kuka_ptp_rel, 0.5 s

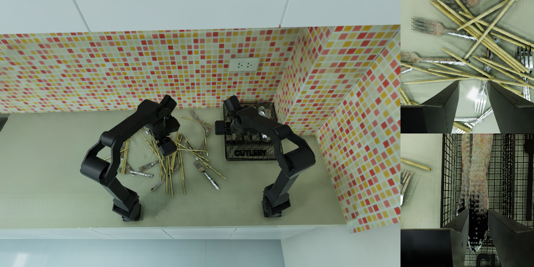R joints 23 95 60 -35 7 22, 342 -162 64, 37 1 -93, -1 -100 -2, 17. L joints -27 94 72 -67 -6 33, 269 163 108, 7 7 -99, -86 -50 -10, 31. Camera -192 -15 896, 54 1 -84, -2 -100 -3

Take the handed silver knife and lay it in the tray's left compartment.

R: PTP_REL {A1 0.03, A2 3.37, A3 -4.67, A4 8.12, A5 0.13, A6 -0.26}
R: GRIP(0.0)
L: PTP_REL {A1 8.19, A2 -18.95, A3 -20.48, A4 4.42, A5 -1.10, A6 -40.13}
L: GRIP(31.7)
